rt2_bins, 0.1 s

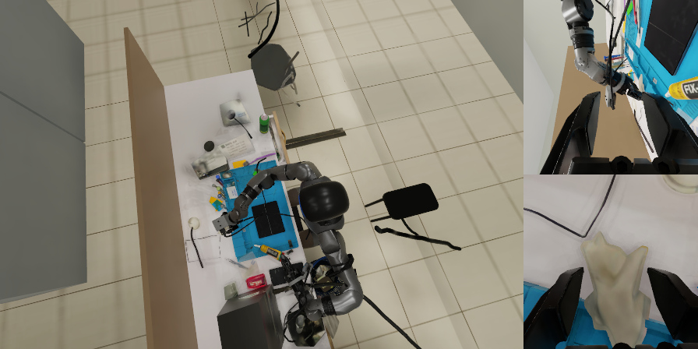R 394 -42 19, 58 15 -80, 26 -96 1, 58. L 170 151 148, 25 -95 -20, -1 21 -98, 39. Camera 243 95 1121, -7 -30 -95, -97 24 0

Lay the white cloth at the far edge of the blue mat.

0 128 128 128 128 128 128 84 128 128 128 128 128 128 132
